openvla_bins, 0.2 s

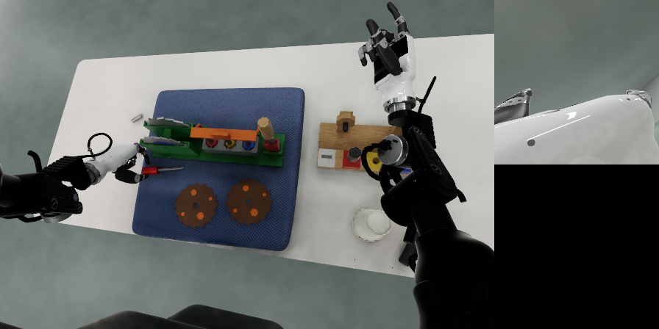R 234 -270 518, -45 -78 -44, 55 -62 56, 96, tips -34 81 226, -22 195 195, -40 120 159, -60 125 150, -80 130 142. L -267 14 773, 59 31 74, 0 -92 38, 30, tips 36 122 223, 32 168 208, 41 123 159, 61 128 151, 82 135 145. Camera 745, -20 -25 -95

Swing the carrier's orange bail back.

128 128 128 128 128 128 255 128 128 128 128 128 128 128 128 128 128 128 128 128 128 128 123 125 122 128 128 128 97 128 128 128 128 128 128 128 128 128 128 128 128 128 128 128
